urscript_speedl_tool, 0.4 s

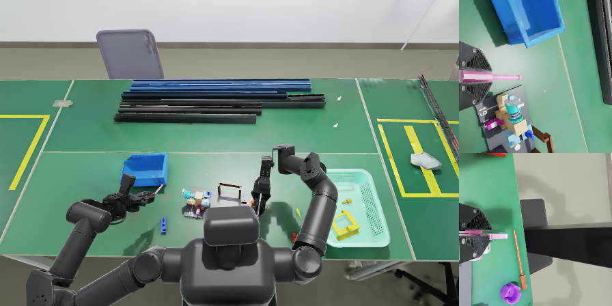R 121 1237 457, -12 71 -70, -98 0 18, 7. L -357 1145 505, 39 74 54, 88 -12 -46, 16. Camera 1384, 0 84 54, 100 1 0

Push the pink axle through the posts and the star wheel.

speedl(in_tool([0.000, 0.000, 0.000, 0.00, 0.00, 0.00]), a=5) # right
rq_move(255) # right
speedl(in_tool([0.063, 0.248, 0.103, -0.80, -0.18, 0.54]), a=5) # left
rq_move(255) # left
